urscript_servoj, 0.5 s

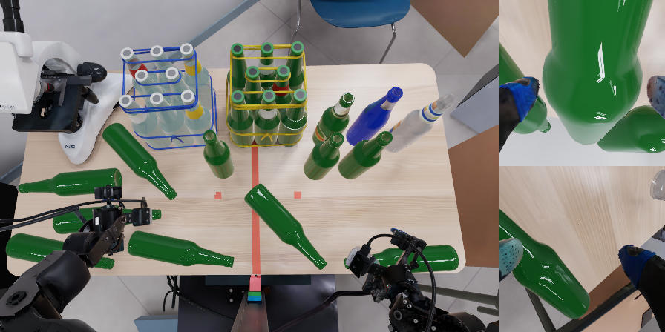R joints -26 82 -48 112 4 -27 -32, 150 -295 111, 55 -15 -82, 76 -34 56, 88. L joints -30 -55 72 65 0 -35 38, 232 382 32, 11 41 -91, -99 -6 -15, 91. Camera 155 -4 873, 25 2 -97, -1 -100 -2
servoj([-0.4615, 1.4363, -0.8291, 1.9625, 0.0693, -0.4764, -0.5613]) # right
rq_move(13) # right
servoj([-0.5291, -0.9590, 1.2627, 1.1369, -0.0037, -0.6077, 0.6560]) # left
rq_move(4) # left

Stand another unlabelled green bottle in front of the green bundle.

servoj([-0.4583, 1.4568, -0.8716, 2.0571, -0.1016, -0.2300, -0.9014]) # right
rq_move(0) # left
